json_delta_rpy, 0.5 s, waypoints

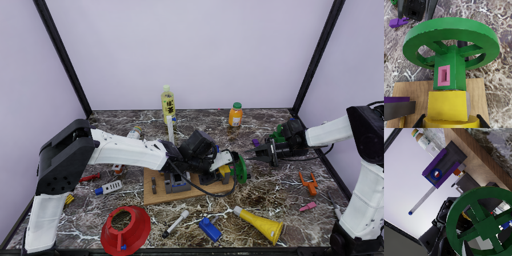R 310 -206 107, -1 99 -17, -73 -12 -67, 22. L 263 -98 71, 30 -65 -70, -95 -18 -24, 51. Camera -171 -6 653, 76 1 -65, 0 -100 -1

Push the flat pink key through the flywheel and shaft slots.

{"right": {"position": {"x": -0.8, "y": 0.3, "z": -0.8}, "rotation": {"roll": -0.2, "pitch": 0.3, "yaw": -0.2}, "grip": 0.21}, "left": {"position": {"x": -2.0, "y": 4.0, "z": 6.0}, "grip": 0.66}}
